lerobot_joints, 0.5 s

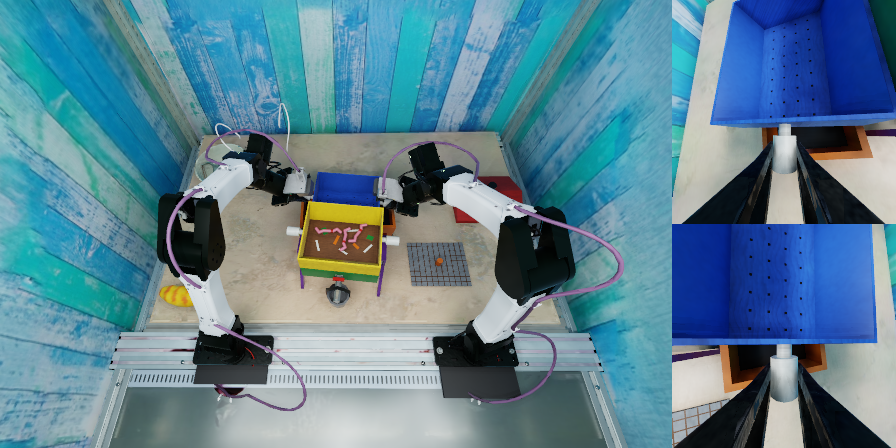R joints 19 102 73 -34 -20 -64, 383 -110 110, 29 47 -83, 96 -11 27, 23. L joints -9 112 85 -44 39 86, 409 136 112, 15 -66 -74, -96 9 -27, 23. Camera -108 22 852, 49 3 -87, 1 -100 -2
{"right_j1.pos": 19.0, "right_j2.pos": 101.9, "right_j3.pos": 73.2, "right_j4.pos": -33.7, "right_j5.pos": -20.5, "right_j6.pos": -63.7, "right_grip.pos": 25, "left_j1.pos": -8.9, "left_j2.pos": 111.7, "left_j3.pos": 84.7, "left_j4.pos": -44.4, "left_j5.pos": 38.8, "left_j6.pos": 86.3, "left_grip.pos": 25}

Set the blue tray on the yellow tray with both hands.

{"right_j1.pos": 18.0, "right_j2.pos": 104.4, "right_j3.pos": 84.8, "right_j4.pos": -43.8, "right_j5.pos": -21.3, "right_j6.pos": -64.9, "right_grip.pos": 0, "left_j1.pos": -8.4, "left_j2.pos": 115.1, "left_j3.pos": 98.0, "left_j4.pos": -55.1, "left_j5.pos": 39.1, "left_j6.pos": 87.5, "left_grip.pos": 0}
